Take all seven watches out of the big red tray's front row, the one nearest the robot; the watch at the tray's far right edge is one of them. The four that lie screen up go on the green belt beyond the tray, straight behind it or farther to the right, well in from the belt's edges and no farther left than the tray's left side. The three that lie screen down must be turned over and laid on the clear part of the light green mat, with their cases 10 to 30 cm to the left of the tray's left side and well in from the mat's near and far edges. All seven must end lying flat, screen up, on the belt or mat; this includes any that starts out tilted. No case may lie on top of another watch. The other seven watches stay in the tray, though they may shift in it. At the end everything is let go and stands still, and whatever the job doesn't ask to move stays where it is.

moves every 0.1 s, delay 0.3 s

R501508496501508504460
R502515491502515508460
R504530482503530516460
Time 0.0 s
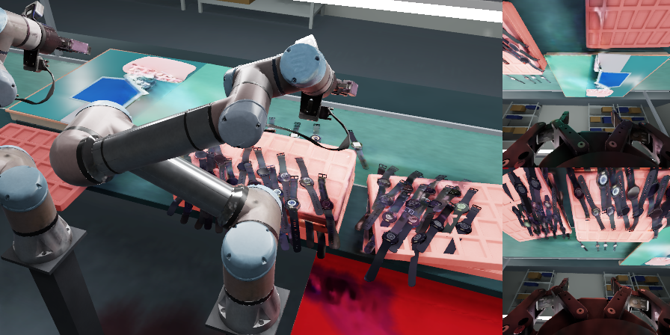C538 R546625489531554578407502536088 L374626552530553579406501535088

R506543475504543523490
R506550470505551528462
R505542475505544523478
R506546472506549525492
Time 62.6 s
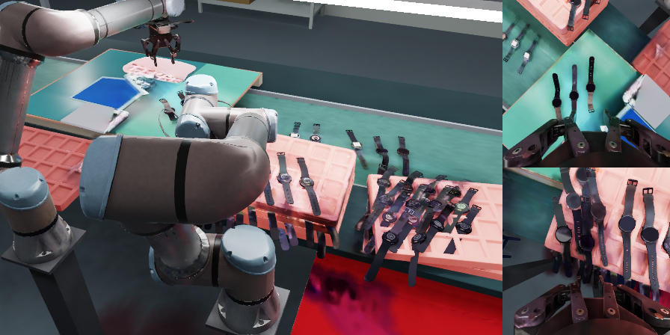C538 R469697477500600500600500500040 L418673630500600501407500462060

R499523501
R500520500
R500517500
R500513500499500500460
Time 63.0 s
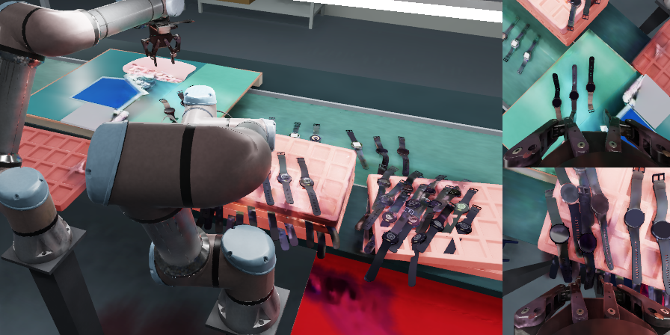C538 R468705478500600500600500496040 L418673630500600501407500462060

R500509500499500500460
R500506500499500500460
R500503500
R500496500500500500470
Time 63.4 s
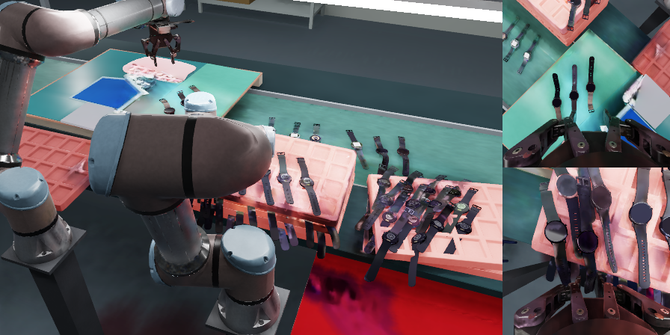C538 R468709478500600500600500496040 L418673630500600501407500462060

R500489500500500500482
R500470500500500500483
R501452501500500500483
R501439501
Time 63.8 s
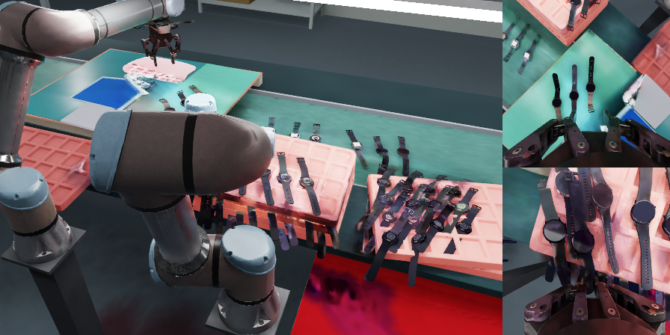C538 R468709478500600500600500496017 L418673630500600501407500462060

R501432501
R500440500
R500450500
R500466500
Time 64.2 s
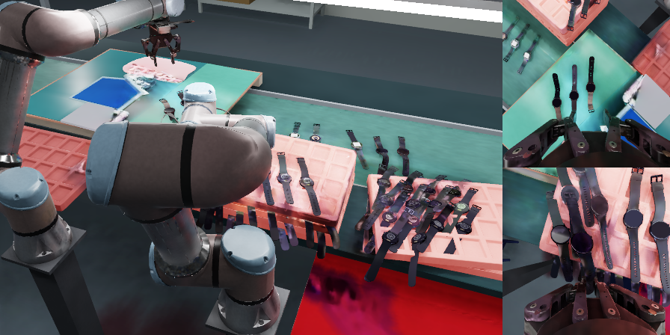C538 R468700478500600499600500496017 L418673630500600501407500462060

R500479500
R500488500
R500493500
R500496500
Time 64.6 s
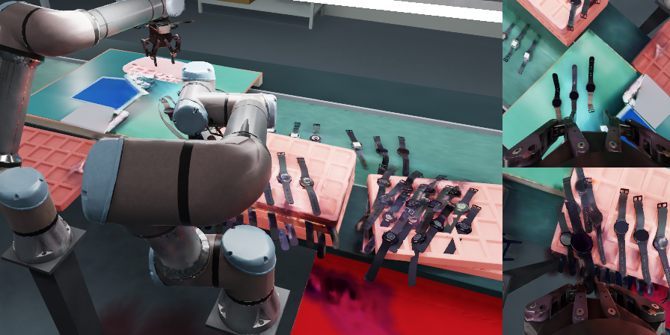C538 R468687478500600499600500496017 L418673630500600501407500462060

hold
hold
hold
R501502500
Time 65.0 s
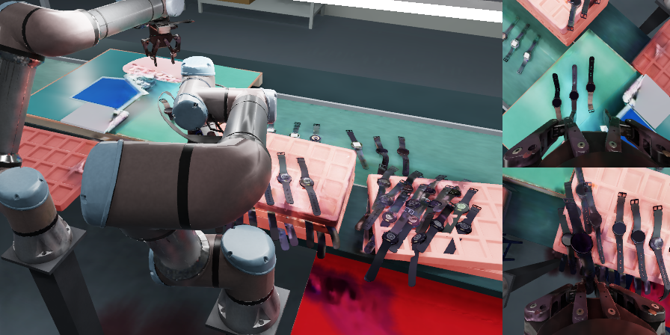C538 R468685478500600499600500496017 L418673630500600501407500462060

R501502500
R501502500
R500502500
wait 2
R511501508
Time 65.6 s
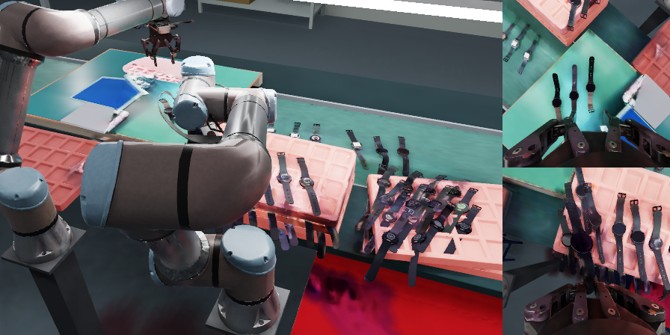C538 R468685478500600500600500496017 L418673630500600501407500462060

R521501517498502500490
R543502535497503500490
R561502550495504501490
R576502562494505501490
R585503569494506501490
R590503572494506501490
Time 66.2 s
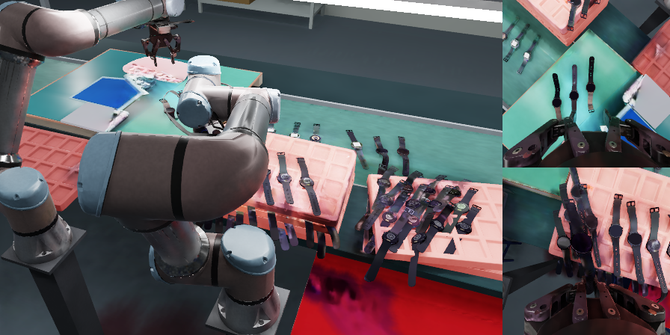C538 R473686482500600498600500495017 L418673630500600501407500462060

R592504574493506501490
R593504574493506501490
R594504575493506501490
R594505574493506501490
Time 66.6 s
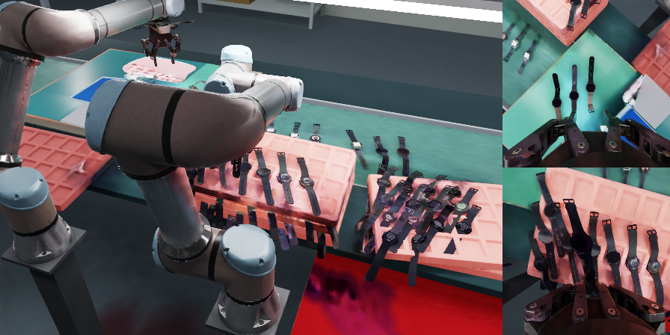C538 R491687498499600493600501490017 L418673630500600501407500462060

R594505574493506501490
R594505574493506501490
R593505574493506502490
R593505574493506502490
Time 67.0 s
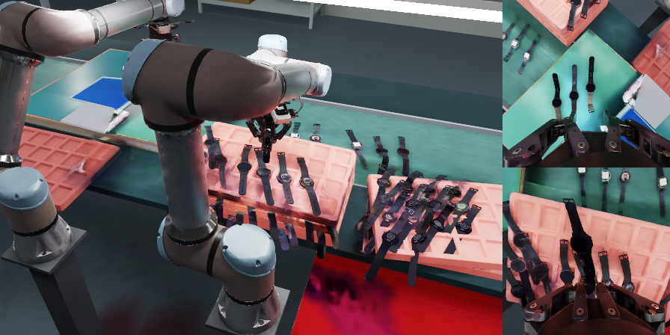C538 R516688518497599486599501485017 L418673630500600501407500462060

R593505574493506502490
R593505574493506501490
R593505574493506501490
R588511571493506501490
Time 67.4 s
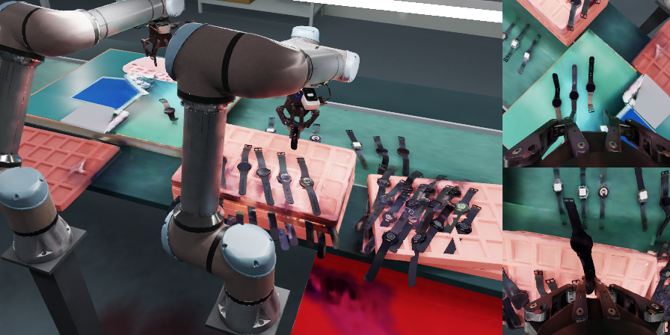C538 R538689537495598481598501480017 L418673630500600501407500462060

R584516567493506501490
R572530558494505501490
R562542549495504501490
R547561537496503500490
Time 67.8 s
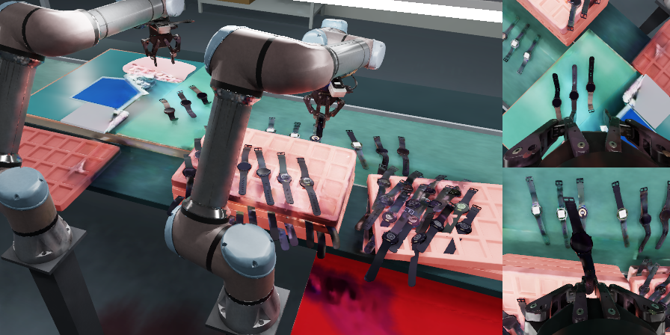C538 R557691552493597476597501475017 L418673630500600501407500462060

R535576527497502500490
R522584517
R513588510
R507575506
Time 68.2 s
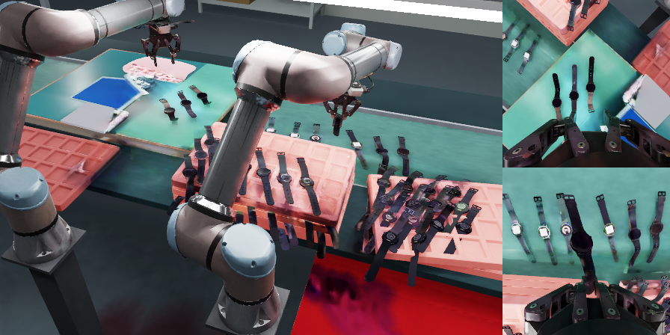C538 R573700565491596472596500472017 L418673630500600501407500462060

R503563502
R502546501
R501533500
R500521500500500500523
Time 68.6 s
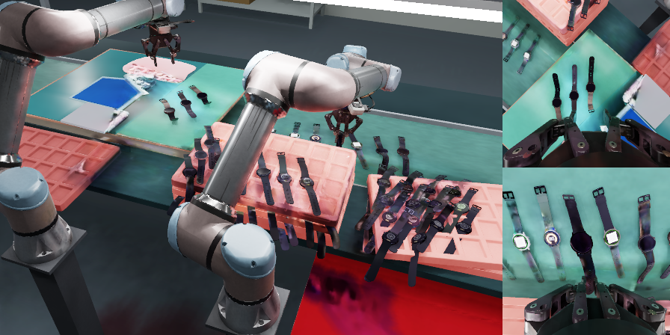C538 R577722569491595471596500471017 L418673630500600501407500462060

R500513499500500500523
R500507499500500500523
R500504500500500500523
R500502500500500500520
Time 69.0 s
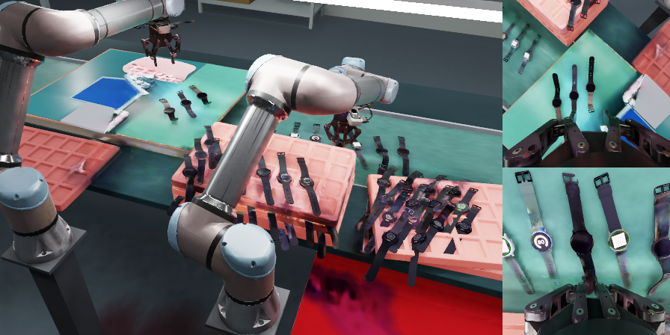C538 R577729569491595471596500471017 L418673630500600501407500462060

hold
hold
hold
R500486500
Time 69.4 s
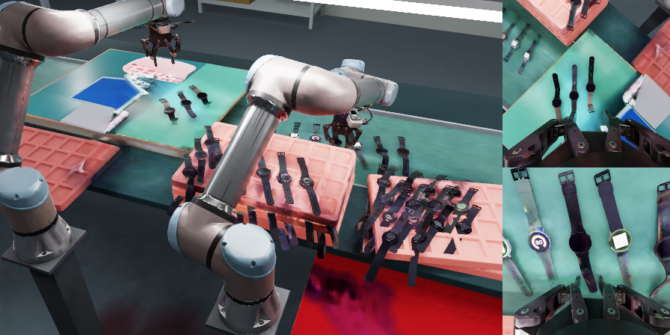C538 R577730569491595471596500471040 L418673630500600501407500462060

R500471500
R500442500
R501414501
R495402497
R489399492501499500500
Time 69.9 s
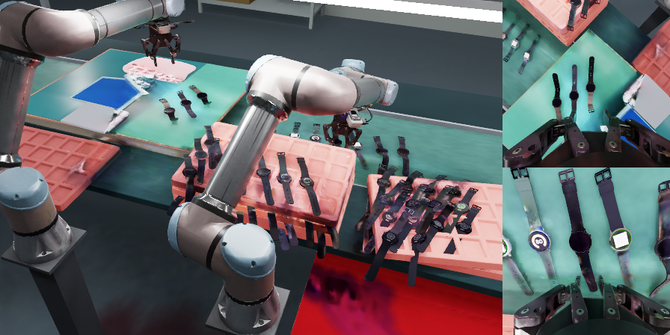C538 R577727568491595470596500471040 L418673630500600501407500462060

R475410482502498500500
R462421475503497500500
R445442463505495499500
R431460453505494499500
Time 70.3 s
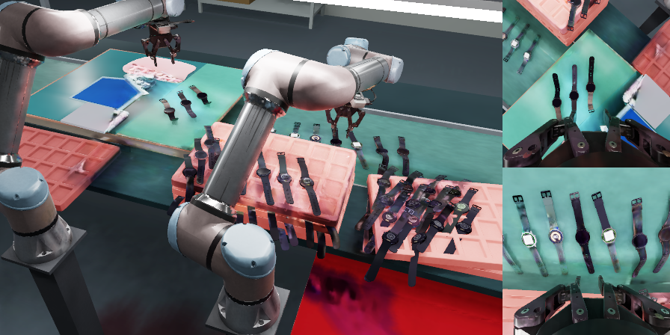C538 R576705567491595470596500471040 L418673630500600501407500462060

R419476444507493499500
R410487437507492499500
R405495433507492499500
R401499431507491499500
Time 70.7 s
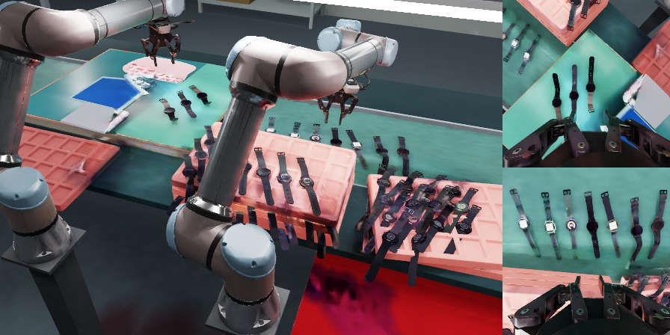C538 R565693560492596473597501475040 L418673630500600501407500462060

R400501430508491499500
R400502429508491499500
R400503429508491499500
R400503429508491499500
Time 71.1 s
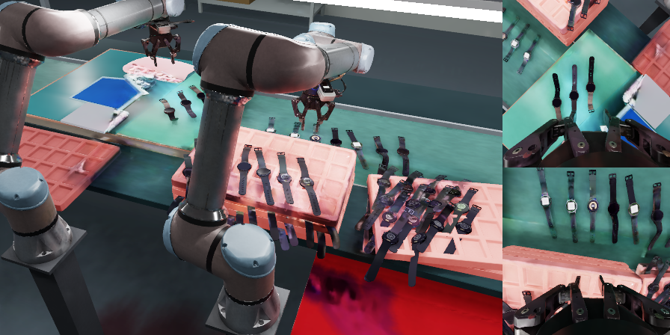C538 R540691542495598478598501482040 L418673630500600501407500462060

R400504429508491499500
R400504429508491499500
R400504429507491499500
R400504429507491499500
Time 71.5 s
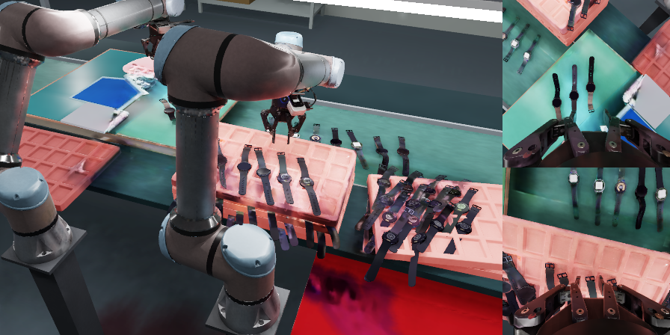C538 R516692525497599484599502490040 L418673630500600501407500462060

R400504429507491499500
R401504429508491499500
R405503432507492500500
R410503435507492500500
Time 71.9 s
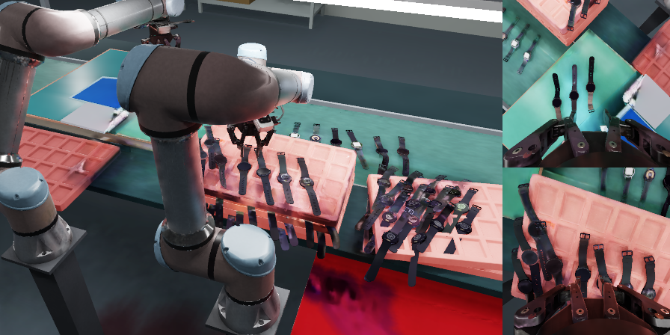C538 R492693508499599490600501497040 L418673630500600501407500462060

R422502444506493500500
R432502451506494500500
R449501463504495500500
R462501472503497500500
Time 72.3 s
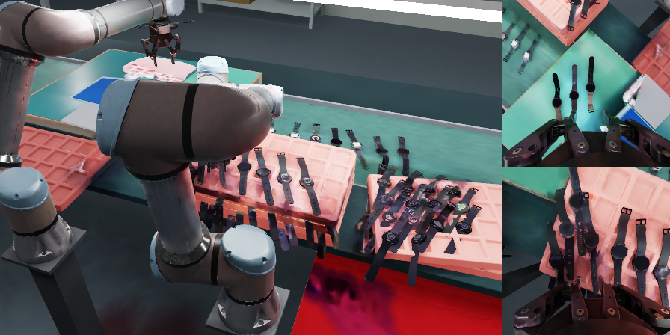C538 R472694494500600495600501504040 L418673630500600501407500462060

R476500482502498500500
R485500489
R492499494
R496499497
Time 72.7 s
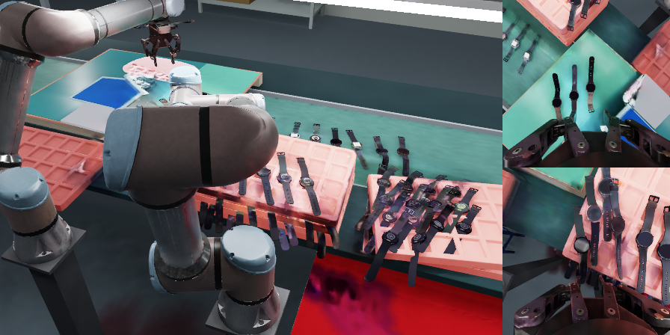C538 R458695484500600499600500508040 L418673630500600501407500462060

R498499499
hold
hold
hold
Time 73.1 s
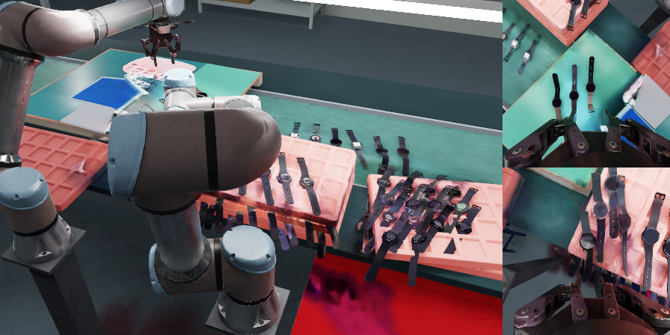C538 R455695482500600499600500509040 L418673630500600501407500462060

R500507500
R499514501
R498524501500502500500
R498532502
R498532501
R499530501
R499527500
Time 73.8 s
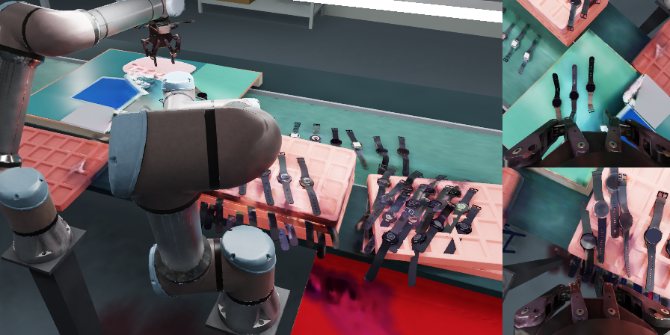C538 R455697482500600500600500508040 L418673630500600501407500462060

R500524500
R500521500
R500518500
R500513500500500500460
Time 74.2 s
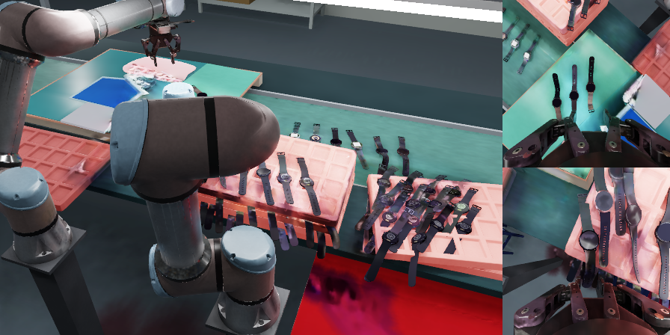C538 R454705482500600500600500507040 L418673630500600501407500462060

R500510500500500500460
R500506500500500500460
R500504500
R500496500499500500470
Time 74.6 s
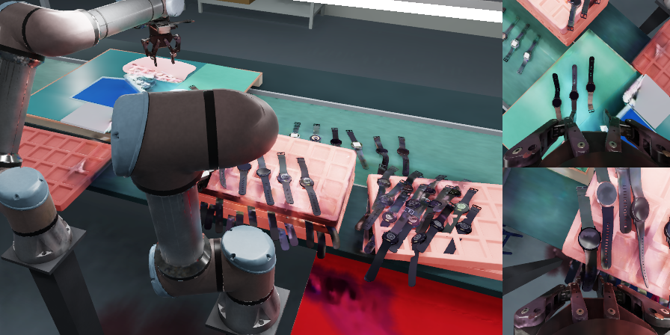C538 R454709482500600500600500507040 L418673630500600501407500462060

R500489500499500500481
R500470500499500500481
R500451501500500500481
R500438501
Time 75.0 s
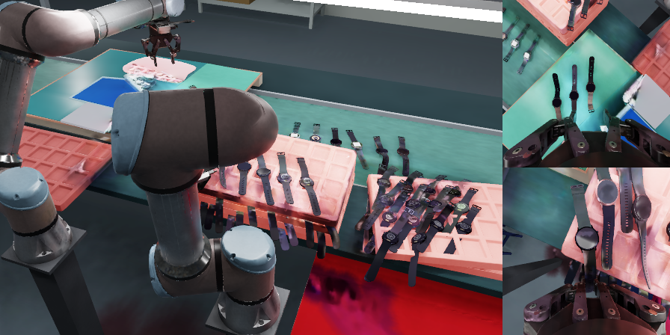C538 R454710482500600500600500507019 L418673630500600501407500462060

R500431500
R500439500
R500450500
R500466500
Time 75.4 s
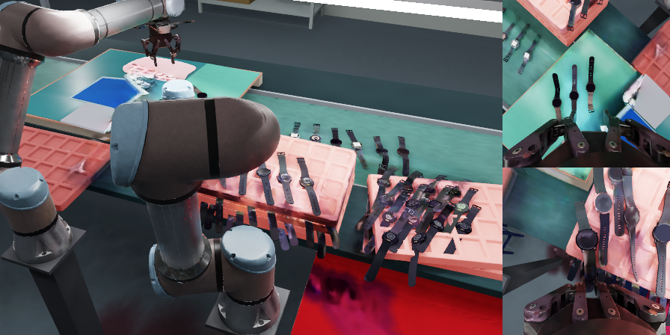C538 R454700482500600499600500507019 L418673630500600501407500462060

R500479500
R500488500
R501494500
R501497500
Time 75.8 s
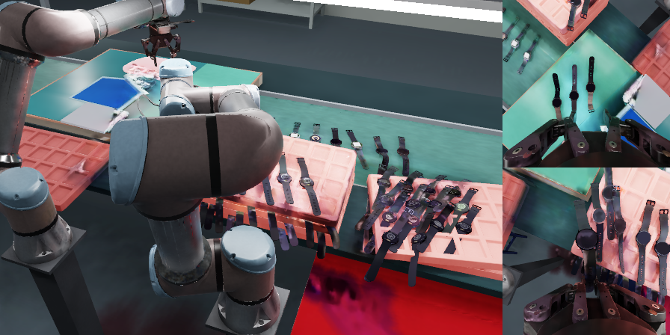C538 R454688482500600500600500507019 L418673630500600501407500462060

hold
hold
hold
R500502501
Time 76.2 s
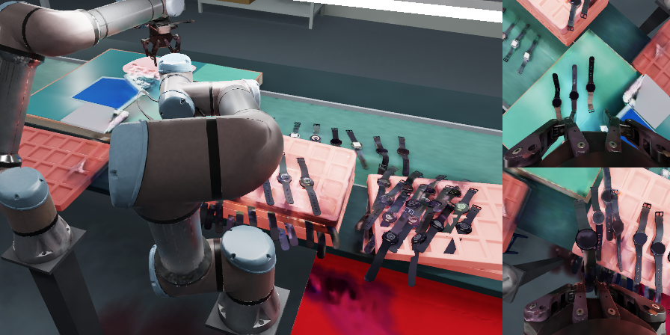C538 R454685482500600500600500507019 L418673630500600501407500462060

R500502501
R500502500
R500502500
hold
hold
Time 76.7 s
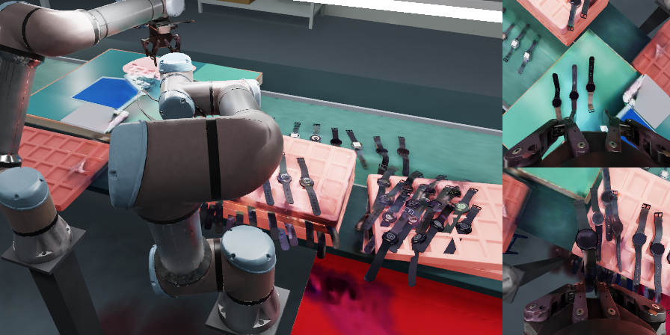C538 R455685482500600500600500507019 L418673630500600501407500462060

R504501512499501500490
R509501524498502500490
R519501550497504500490
R527502573495506501490
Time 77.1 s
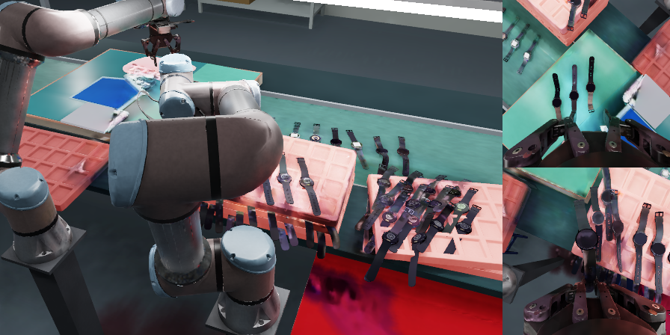C538 R455686482500600500600500507019 L418673630500600501407500462060

R534503590494507501490
R538504600493508501490
R541504606493509501490
R542505608493509501490
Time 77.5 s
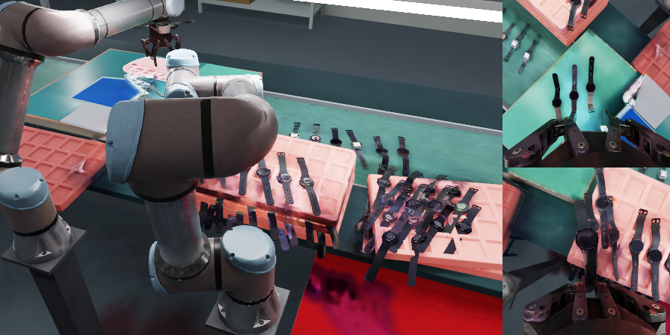C538 R458686492500600497600500504019 L418673630500600501407500462060

R542505609493509501490
R542505609493509501490
R542505609493509501490
R542505609493509501490
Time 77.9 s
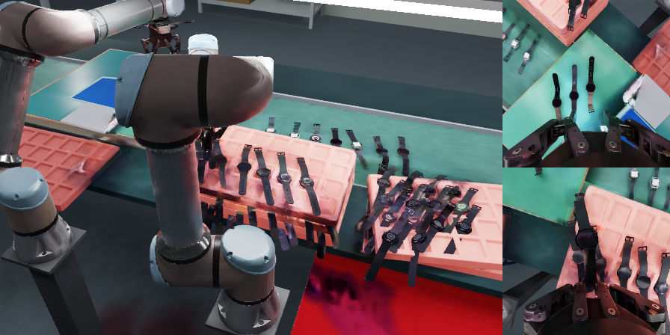C538 R467687517499600491600501497019 L418673630500600501407500462060

R542505609493509501490
R542506609492509501490
R542506608492509501490
R542506608492509501490
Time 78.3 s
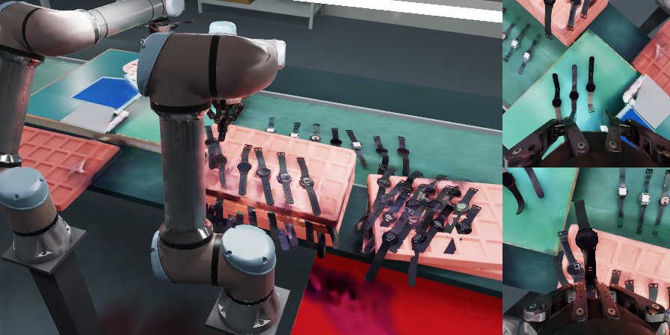C538 R477689544497599485599501490019 L418673630500600501407500462060

R540512602493508501490
R537518596493508501490
R532532582494506501490
R527544570495506500490
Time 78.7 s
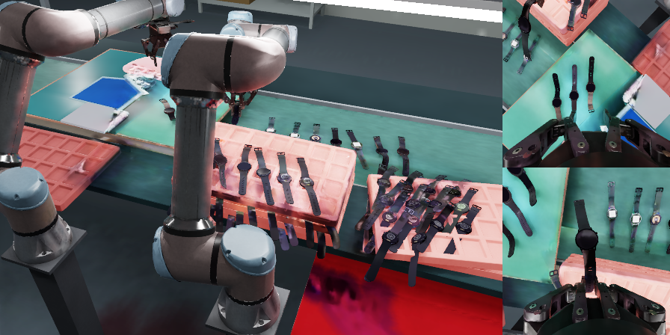C538 R488690573495597478598501481019 L418673630500600501407500462060

R520563552497504500490
R515577538498503500490
R509584523
R505586514
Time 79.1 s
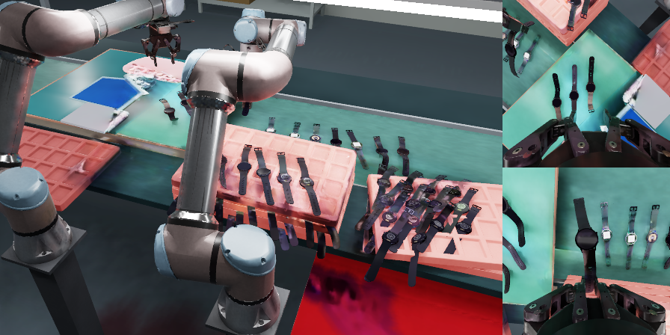C538 R496698593493596474597500476019 L418673630500600501407500462060

R503573507
R501561502
R500544501
R500531500
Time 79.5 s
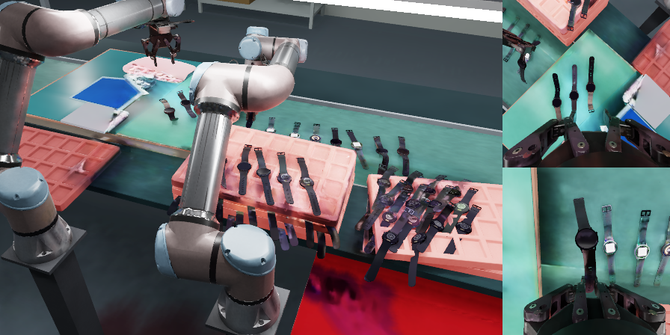C538 R498716598493596473597500475019 L418673630500600501407500462060

R500520500500500500522
R500512500500500500522
R500507500500500500522
R500504500500500500522
